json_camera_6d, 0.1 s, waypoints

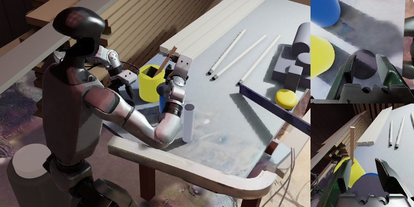R 76 -124 1340, 6 -47 88, 91 39 14, 44. L -108 -15 1402, 34 89 29, -69 45 -56, 38. Camera 957, 0 -76 -65
{"right": {"position": [0.076, -0.124, 1.340], "rotation": [0.410, -0.794, -0.449, 0.910, 0.389, 0.144], "gripper": 0.044}, "left": {"position": [-0.108, -0.015, 1.402], "rotation": [0.632, 0.010, -0.775, -0.694, 0.452, -0.560], "gripper": 0.038}}

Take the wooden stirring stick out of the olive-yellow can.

{"right": {"position": [0.068, -0.133, 1.346], "rotation": [0.430, -0.773, -0.466, 0.902, 0.395, 0.178], "gripper": 0.045}, "left": {"position": [-0.105, -0.016, 1.403], "rotation": [0.632, 0.015, -0.775, -0.691, 0.463, -0.555], "gripper": 0.038}}
